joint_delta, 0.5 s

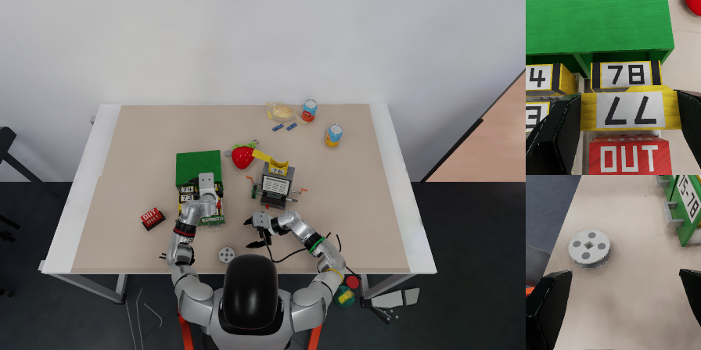R joints -56 -40 48 6 37 21 62, 260 34 76, -17 86 -49, 98 17 -6, 79. L joints -56 38 -11 10 -89 65 62, 411 180 97, 70 12 -71, 16 -99 -2, 62. Camera -108 -15 1107, 51 1 -86, 5 -100 2

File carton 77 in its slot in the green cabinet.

R500500500500500500500501 L516499491494521484479497
